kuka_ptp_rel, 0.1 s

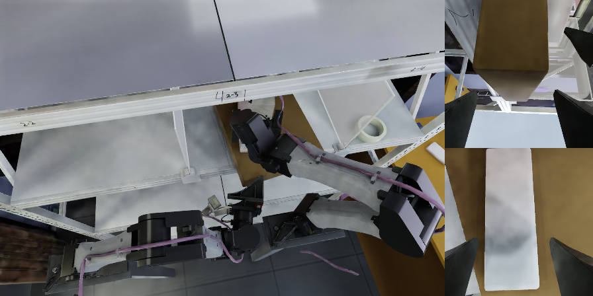R joints 39 65 35 -13 42 32, 286 -209 132, 85 -18 -50, -21 -98 0, 83. L joints -93 146 69 70 -76 -98, 133 -196 35, 96 -29 -3, 4 1 100, 87. Camera -98 -46 808, 44 -8 -90, -18 -98 0

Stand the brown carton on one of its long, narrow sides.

R: PTP_REL {A1 -2.62, A2 3.22, A3 2.39, A4 -1.87, A5 -3.95, A6 -0.56}
R: GRIP(83.8)
L: PTP_REL {A1 0.98, A2 0.75, A3 1.73, A4 -0.66, A5 -0.79, A6 0.25}
L: GRIP(87.0)
